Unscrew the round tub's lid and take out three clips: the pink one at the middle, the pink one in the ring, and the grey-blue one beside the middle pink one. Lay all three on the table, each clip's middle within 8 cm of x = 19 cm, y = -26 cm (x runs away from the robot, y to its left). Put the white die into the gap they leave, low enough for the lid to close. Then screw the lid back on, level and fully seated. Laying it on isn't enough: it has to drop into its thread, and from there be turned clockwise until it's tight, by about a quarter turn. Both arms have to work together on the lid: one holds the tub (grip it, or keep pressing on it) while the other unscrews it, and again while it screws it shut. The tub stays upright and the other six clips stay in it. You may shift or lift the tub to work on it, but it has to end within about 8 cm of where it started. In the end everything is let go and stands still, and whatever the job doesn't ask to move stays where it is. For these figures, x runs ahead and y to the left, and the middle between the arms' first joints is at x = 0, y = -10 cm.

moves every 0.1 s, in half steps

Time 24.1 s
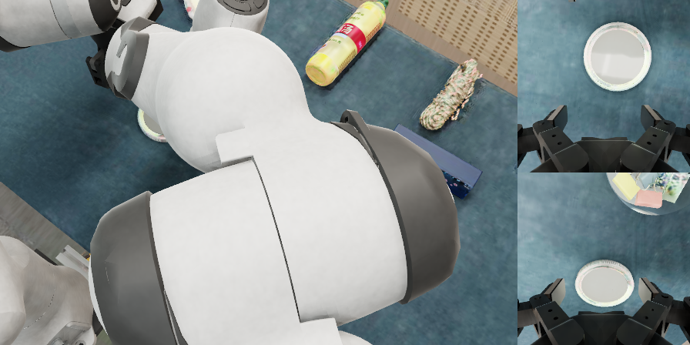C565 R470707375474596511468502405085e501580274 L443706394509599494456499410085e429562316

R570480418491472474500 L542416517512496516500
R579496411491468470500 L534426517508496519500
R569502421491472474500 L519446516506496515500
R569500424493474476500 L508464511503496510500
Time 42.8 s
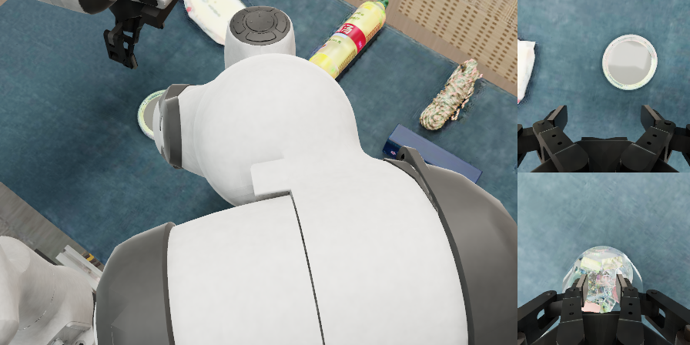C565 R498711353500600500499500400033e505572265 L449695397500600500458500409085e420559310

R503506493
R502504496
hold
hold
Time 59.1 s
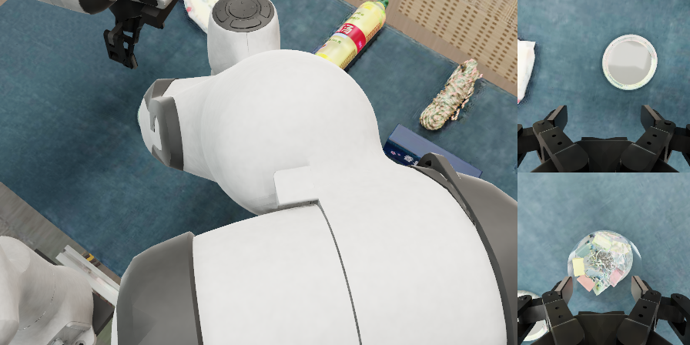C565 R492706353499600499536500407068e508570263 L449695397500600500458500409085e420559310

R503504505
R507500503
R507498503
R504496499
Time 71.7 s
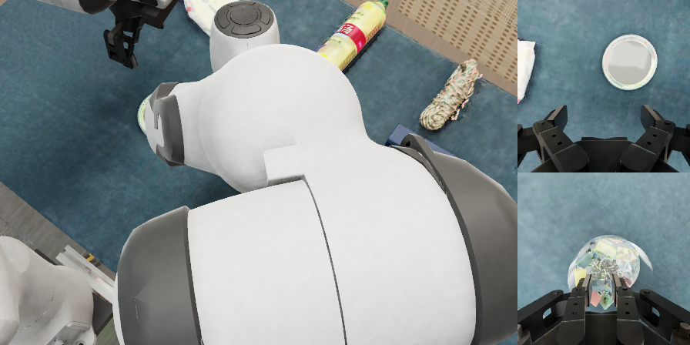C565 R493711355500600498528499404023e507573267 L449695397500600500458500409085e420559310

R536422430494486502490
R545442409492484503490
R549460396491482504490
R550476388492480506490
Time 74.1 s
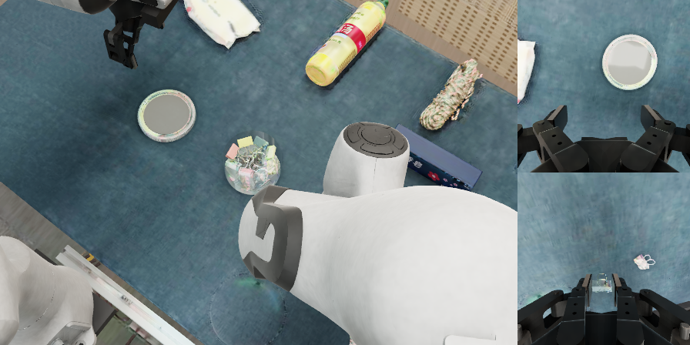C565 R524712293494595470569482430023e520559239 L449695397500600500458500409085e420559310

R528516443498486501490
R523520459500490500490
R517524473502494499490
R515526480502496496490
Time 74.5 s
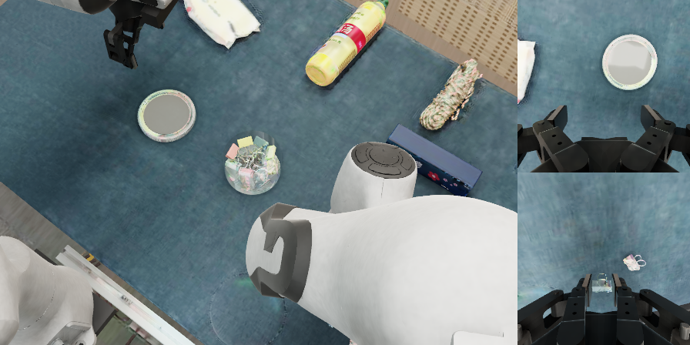C565 R526715288494595469571482432023e520560240 L449695397500600500458500409085e420559310

R513526484
R513524484
R511522485
R511520485
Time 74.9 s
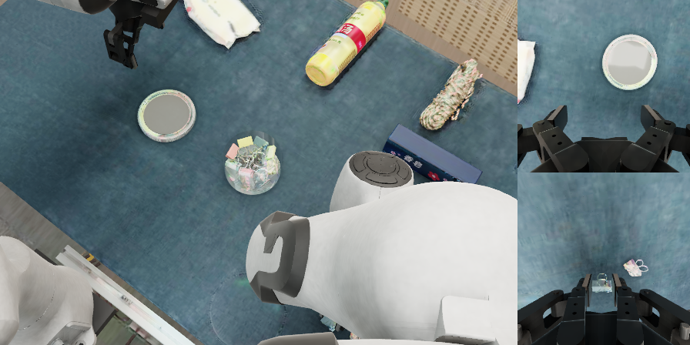C565 R527719287495595469571482432023e520561244 L449695397500600500458500409085e420559310

R511518485
R510512486
R508506487
R507502490
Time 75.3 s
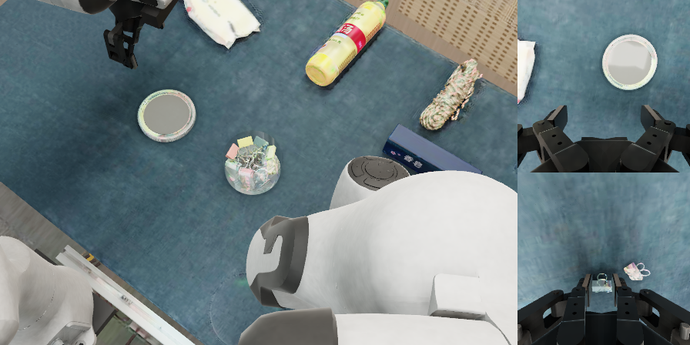C565 R527721287495595468571481433023e520562246 L449695397500600500458500409085e420559310

R507498490
R509498491
R507496493
R505496494
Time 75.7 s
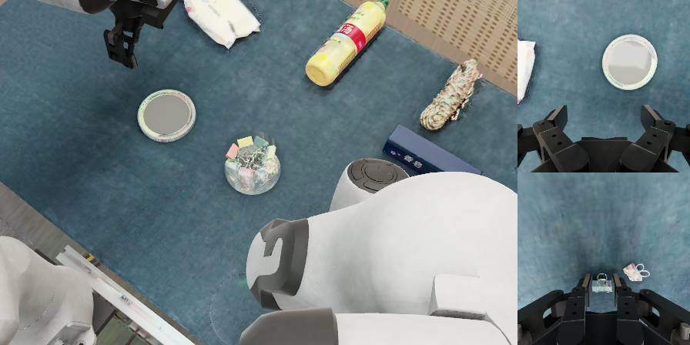C565 R527721286495595469572482433023e520562246 L449695397500600500458500409085e420559310

R505496494
R505496494500498500514
R505496494500500500511
R505496494500500500511
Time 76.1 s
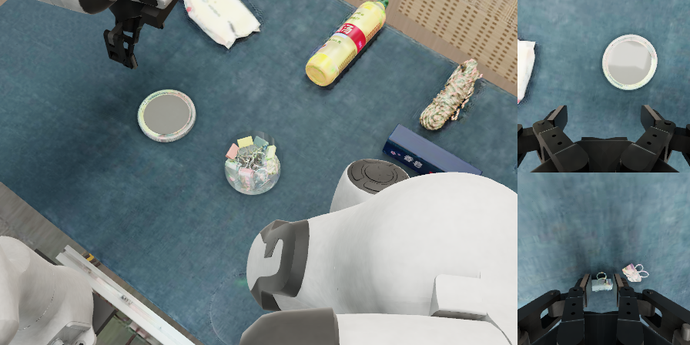C565 R528721286496595469572481433031e520562246 L449695397500600500458500409085e420559310

R504496495500500500506
R500494500
R497494502
R497496502
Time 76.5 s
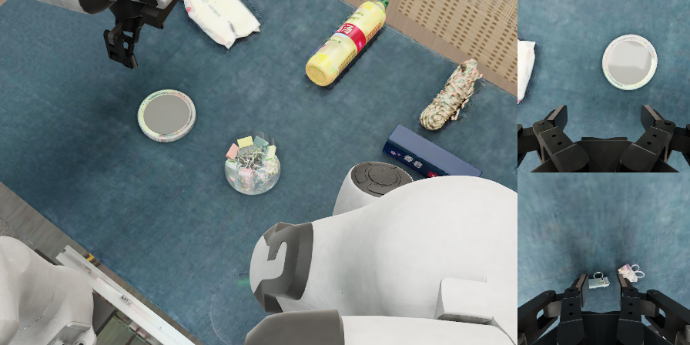C565 R528721285496595469572481434034e521561246 L449695397500600500458500409085e420559310

R497496502
R497496502
R497496502
R496498501
R497468510
R499436516500502500500
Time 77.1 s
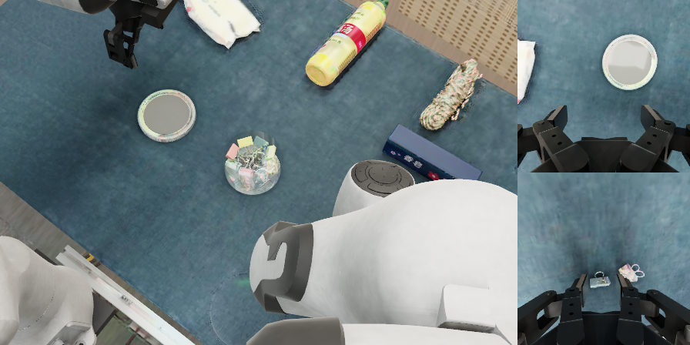C565 R528719286496595469573482434034e521561244 L449695397500600500458500409085e420559310

R500424517502518496500
R501420519506534491500
R500432520506546488500
R496446515506550488500
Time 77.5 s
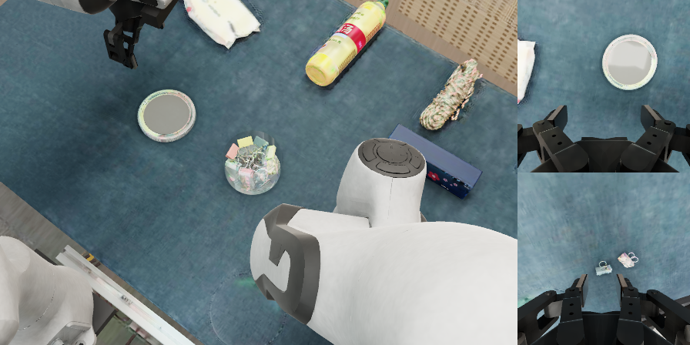C565 R528709290495596473561482423034e521558232 L449695397500600500458500409085e420559310

R480462531505550489500
R466474549505550489500
R465484544501540492500
R457492560501536494500
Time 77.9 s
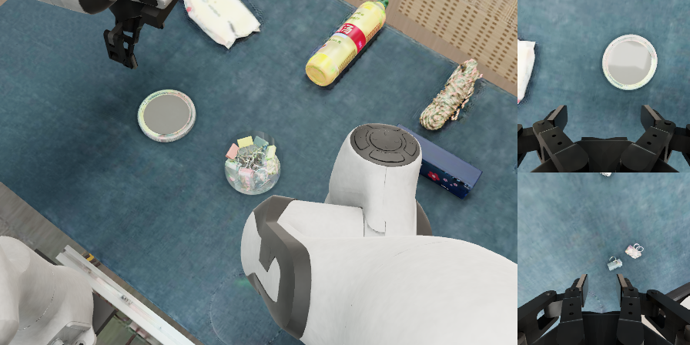C565 R525704295496597478543482411034e520557228 L449695397500600500458500409085e420559310

R452496574500534497500
R444500587500534497500
R454508570497526500500
R449514573494526499500
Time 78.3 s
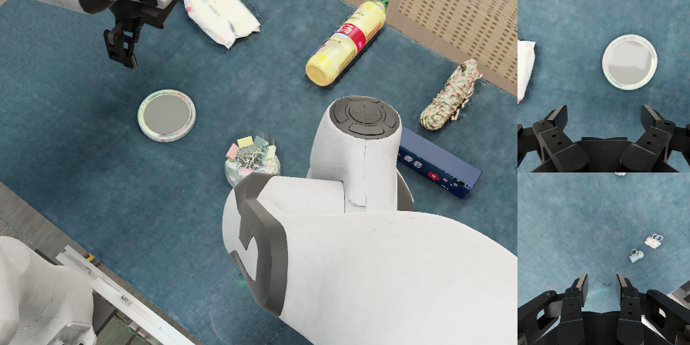C565 R520701305496598483530485406034e519558230 L449695397500600500458500409085e420559310

R447518577494530499500
R441516589496534498500
R448516572494526499500
R446516576494526499500
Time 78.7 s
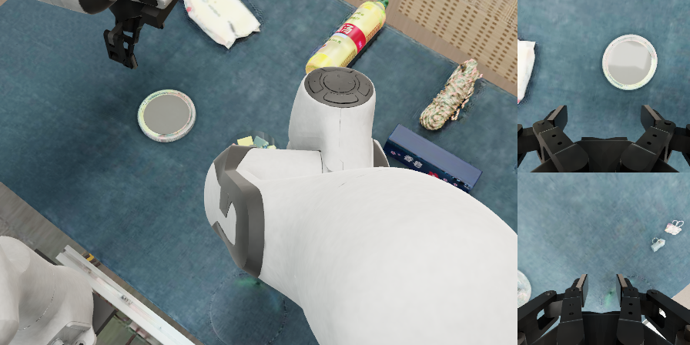C565 R514700315497599484519485403034e517559237 L449695397500600500458500409085e420559310

R444518577494530499500
R439516587496534498500
R448516569496526501500
R446518573496526501500
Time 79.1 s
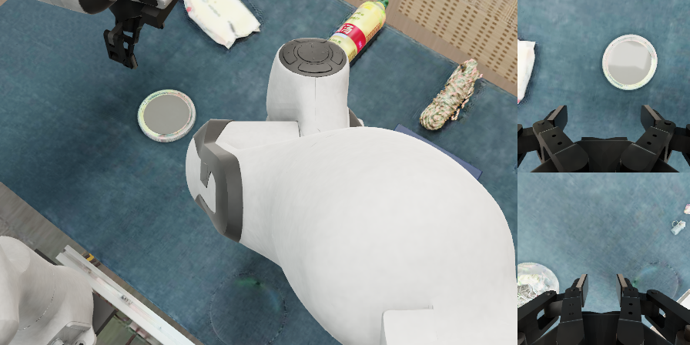C565 R508700325497599487507487401034e516561244 L449695397500600500458500409085e420559310

R444518577494528499500
R438516586496534498500
R447518570494526499500
R448522569494526499500
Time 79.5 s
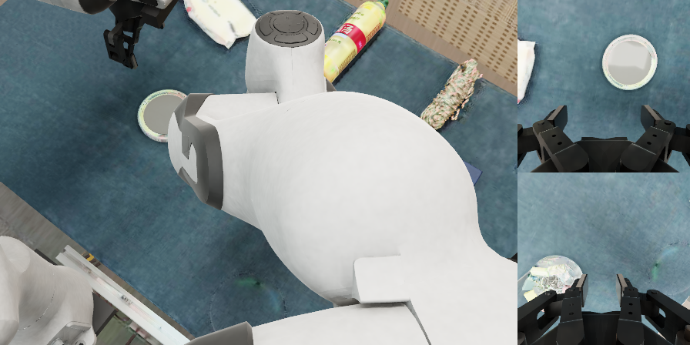C565 R502699334497599489494488401034e514563250 L449695397500600500458500409085e420559310

R453526565496526498500
R455526564496526498500
R459526559496524498500
R465526547496518498500
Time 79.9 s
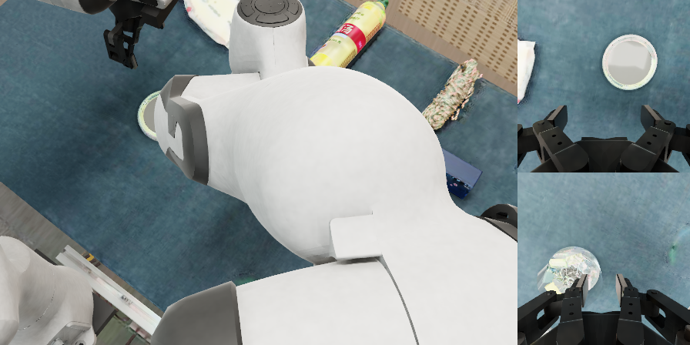C565 R497699342497599490483490402034e513565255 L449695397500600500458500409085e420559310

R472534537494514499500
R480538527493510497500
R483542522493508497500
R484542519494506499500
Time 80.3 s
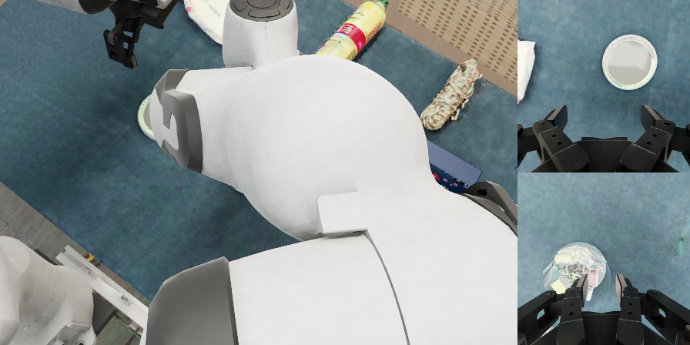C565 R496702345497599490480489403034e512567258 L449695397500600500458500409085e420559310

R485540520494506499500
R483540522496506498500
R483540522497506500500
R483536522
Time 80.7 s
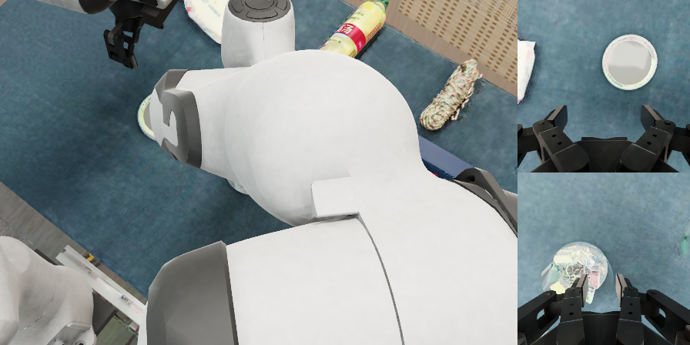C565 R495704345497599489479488403034e512568261 L449695397500600500458500409085e420559310

R486532518
R486528518
R487524516
R486522515
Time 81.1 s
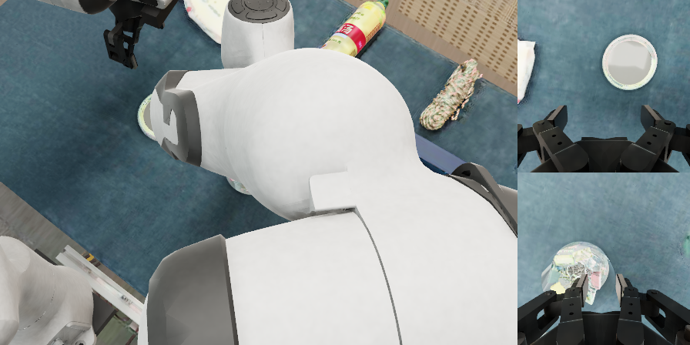C565 R495705346497599489479488403034e511569262 L449695397500600500458500409085e420559310

R486522515
R488522514
R493518510
R497512507
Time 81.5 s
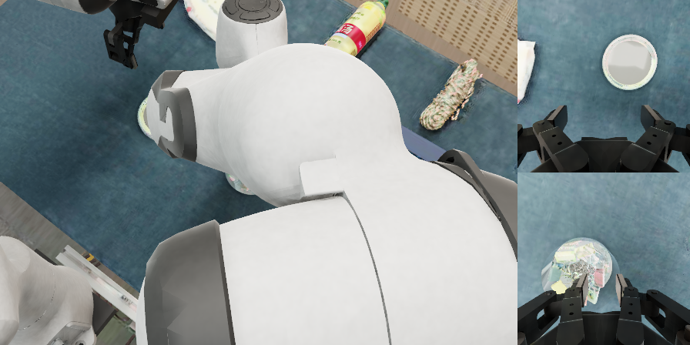C565 R493708347497599488478488403034e511571264 L449695397500600500458500409085e420559310

hold
R502496499
R503492498
R502492496
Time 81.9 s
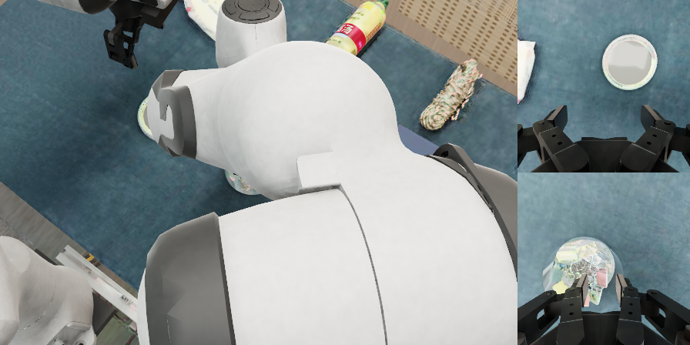C565 R493709348497599488477488403034e510572265 L449695397500600500458500409085e420559310

R502492496
R501492494
R499492496
R498492494
R500494493
R500496493
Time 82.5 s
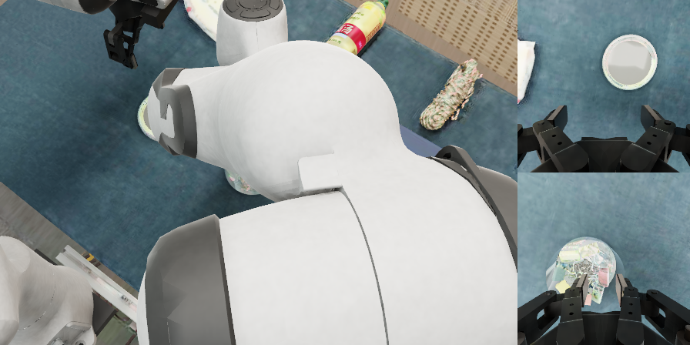C565 R494708349497599489477488403034e511571265 L449695397500600500458500409085e420559310

R500500490
R500500490
R500502490
R501500494
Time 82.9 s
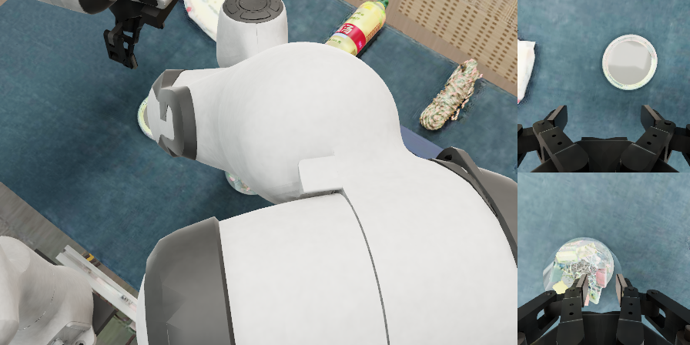C565 R493708348497599488477488403034e511571265 L449695397500600500458500409085e420559310

hold
hold
hold
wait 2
R501506502500500500484
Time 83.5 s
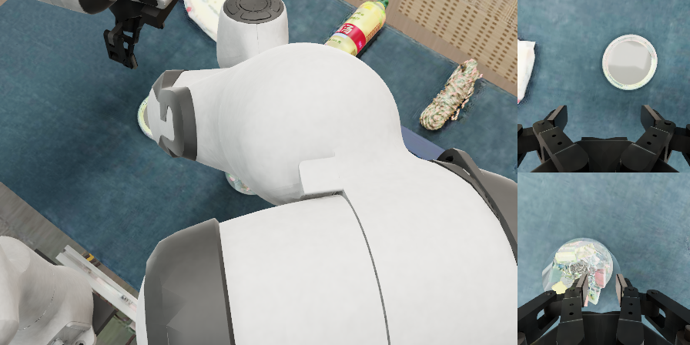C565 R494708347497599488477488403034e511571264 L449695397500600500458500409085e420559310

R502510503500500500484
R501514504500500500485
R502518506
R500520507
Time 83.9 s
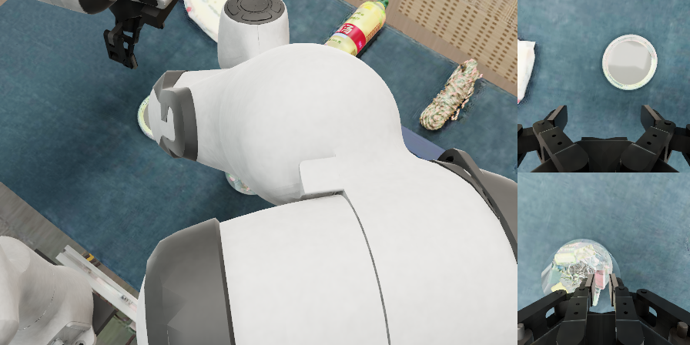C565 R494708347497599488477488404018e511571264 L449695397500600500458500409085e420559310

R500522507
R499524508
R500526510
R498528511
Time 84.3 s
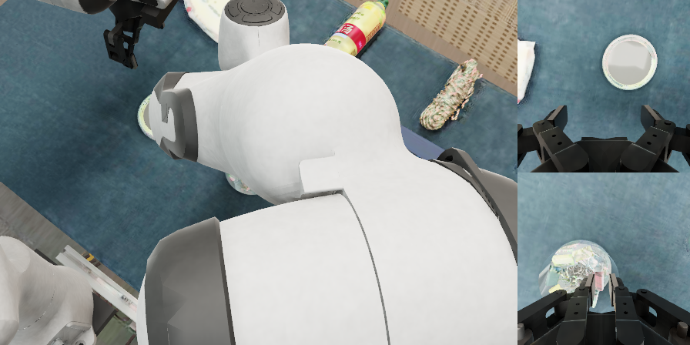C565 R494709347497599487477487404018e511571265 L449695397500600500458500409085e420559310

R499528513
R498528514
R498528514
R499526516
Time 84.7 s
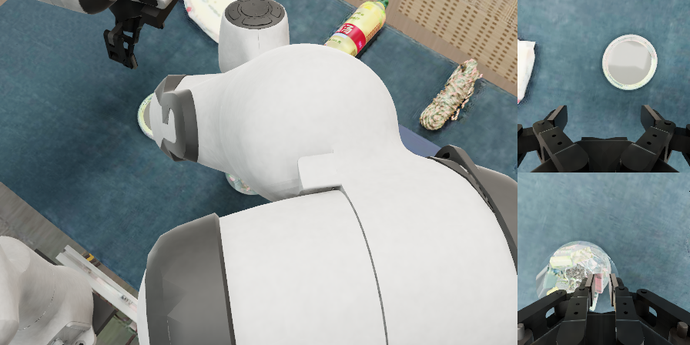C565 R494710346497599487477487404018e511572265 L449695397500600500458500409085e420559310

R499522516
R499520516
R499518516
R499518516
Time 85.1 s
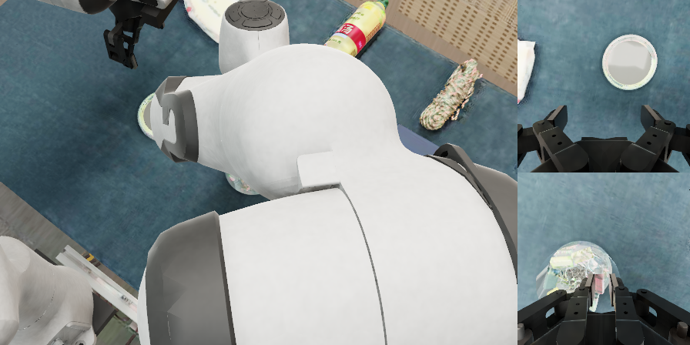C565 R494711347497599487477487404018e510572266 L449695397500600500458500409085e420559310

R498518514
R498514511
R499506508
R499500508
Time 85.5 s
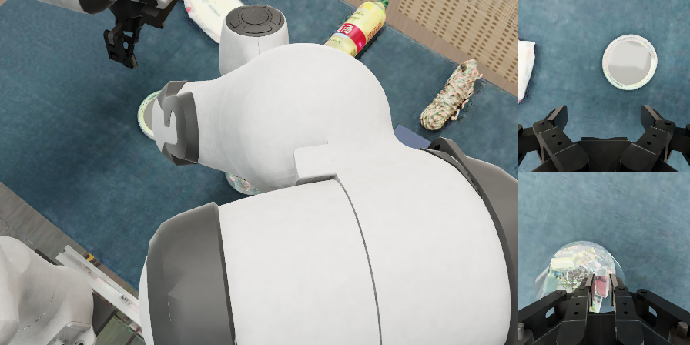C565 R494713347497599488477488403018e510573267 L449695397500600500458500409085e420559310

R497496507
R498496504
hold
hold
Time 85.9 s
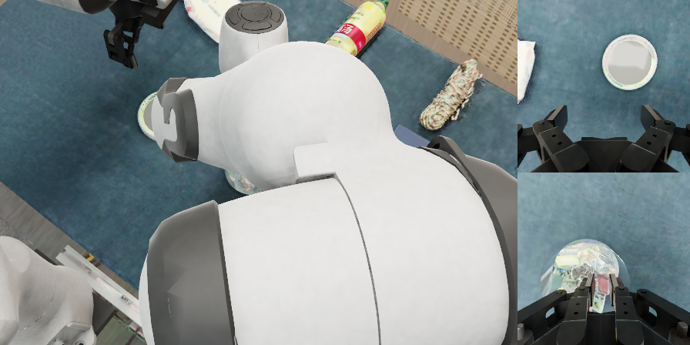C565 R494713349497599489477488403018e510573268 L449695397500600500458500409085e420559310

R499500496
R499500496
R499500496
R499500496
R500498497
R500498497
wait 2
R499500498
R499502498
R499504498
R499506496
R500508497
R502508499500504500500
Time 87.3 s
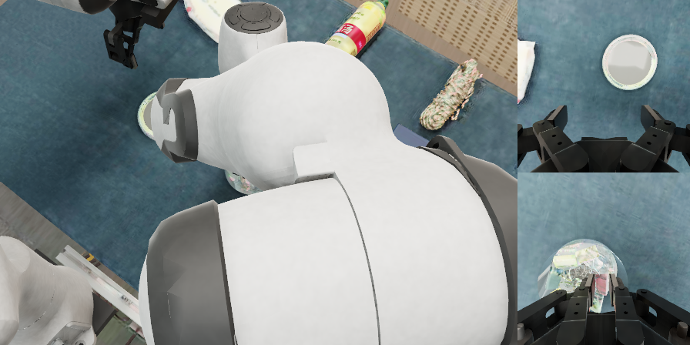C565 R494713348497599488477488403018e510573268 L449695397500600500458500409085e420559310

R504508502500512500500
R507506507500516500500
R511504509502522499500
R514504512500528497500
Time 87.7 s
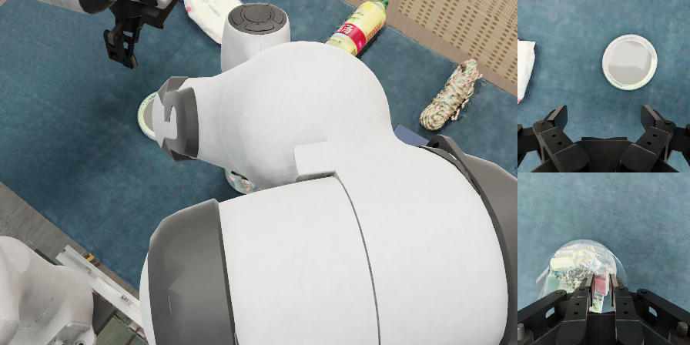C565 R494713348496599487471487405018e510574268 L449695397500600500458500409085e420559310

R513504515500536497500
R512504516500544497500
R512504516502550499500
R512504516500554497500
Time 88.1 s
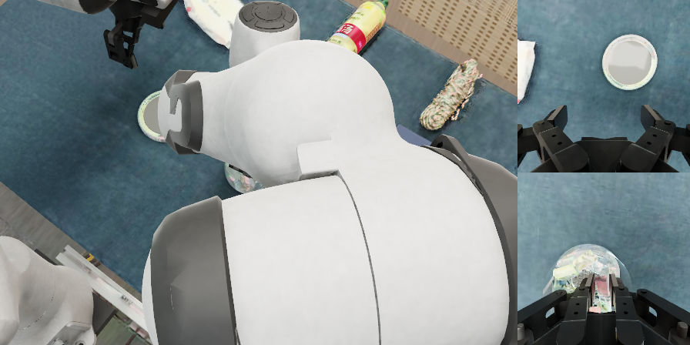C565 R495713349493599488452486413018e511574268 L449695397500600500458500409085e420559310

R510504517502550496500
R510506517502546496500
R506500515503534498500
R502496513505522497500
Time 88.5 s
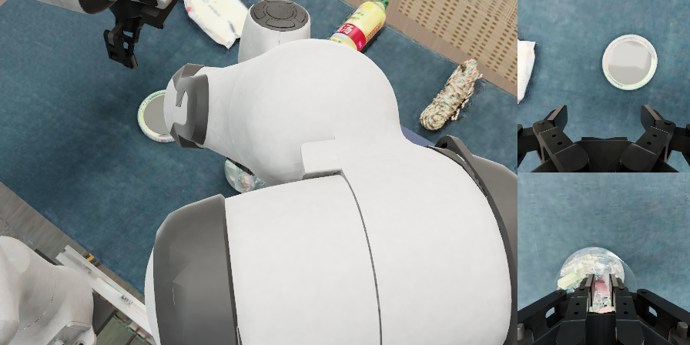C565 R496713350491599489436485425018e511574268 L449695397500600500458500409085e420559310

R501488512505514497500
R499482508505510497500
R500482507505506497500
R502484503503506498500
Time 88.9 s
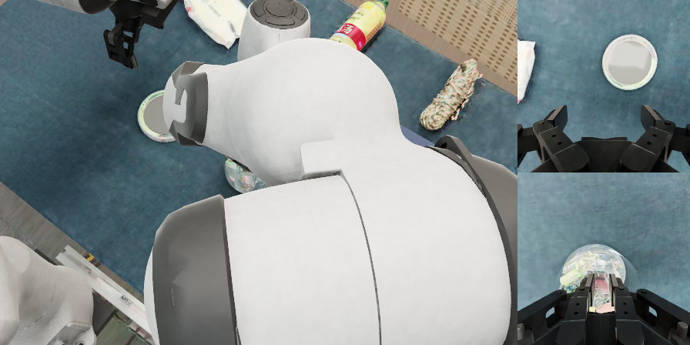C565 R495712351490599490434486426018e511574268 L449695397500600500458500409085e420559310

R503486500502506496500
R503488500502506496500
R503488500502504496500
R503488500
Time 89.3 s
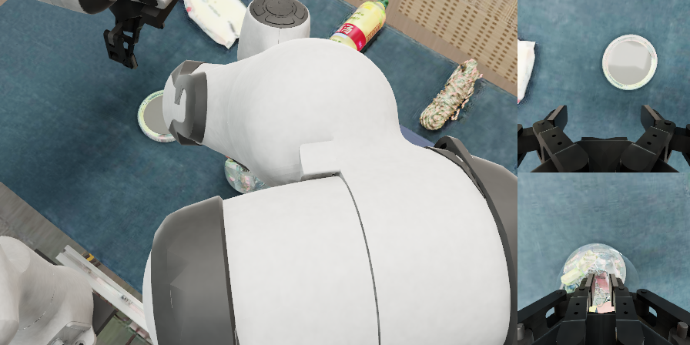C565 R495712351491599490433486427018e511574268 L449695397500600500458500409085e420559310

R503490498
R503492498
R504496495
R505500494
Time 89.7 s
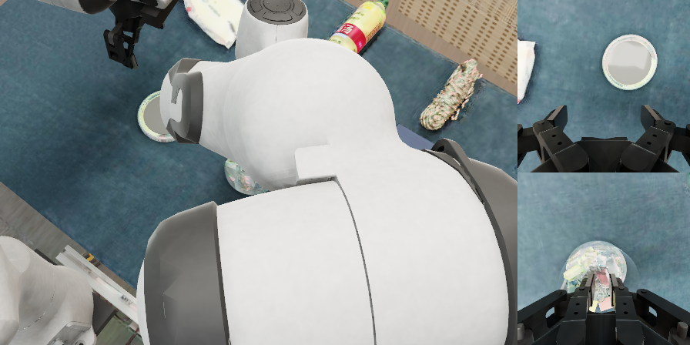C565 R495710352491599491432488428018e510573267 L449695397500600500458500409085e420559310

R504502492
R504504492
R504502495
hold
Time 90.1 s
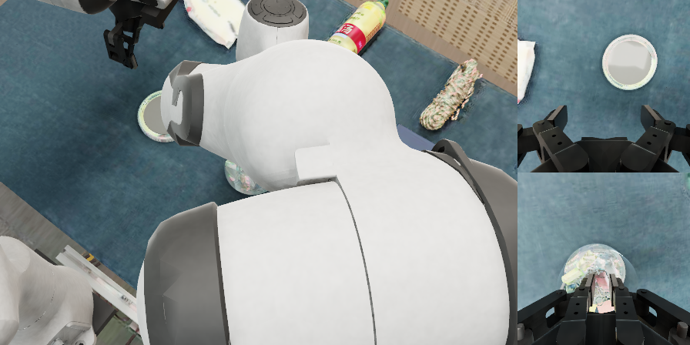C565 R496711351492599490432487428018e510573267 L449695397500600500458500409085e420559310

hold
hold
hold
hold
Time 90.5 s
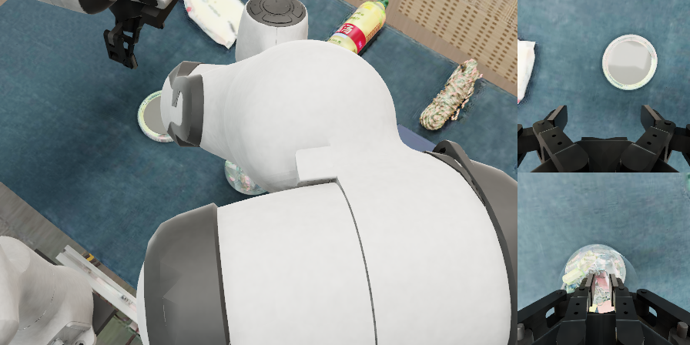C565 R496710351492599491432488427018e510573267 L449695397500600500458500409085e420559310

hold
hold
R500502500502480503516
R500502500503458505516
R498502501507420510515
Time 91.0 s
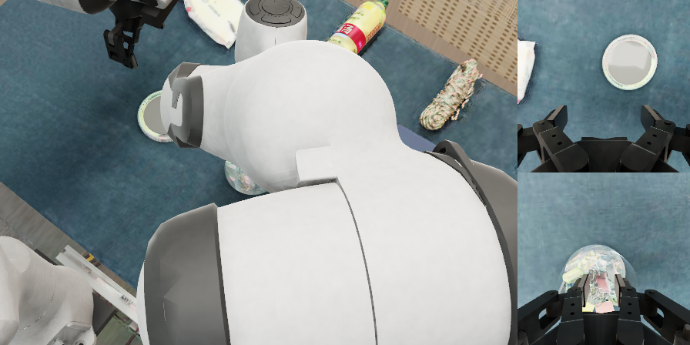C565 R496710351493599490442488419032e510573267 L449695397500600500458500409085e420559310

R500500503509392513500
R500500503510372515500
R502500503513362515500
R500500503513358515500
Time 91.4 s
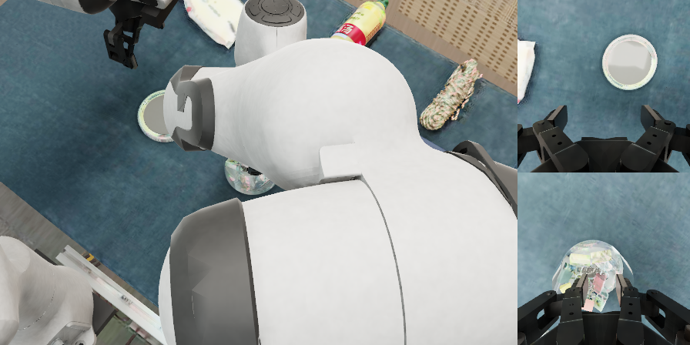C565 R496710351493599490504491401034e513573267 L449695397500600500458500409085e420559310

R498500504513358515500
R497500502510372515500
R497502502509386513500
R493504505512420503500
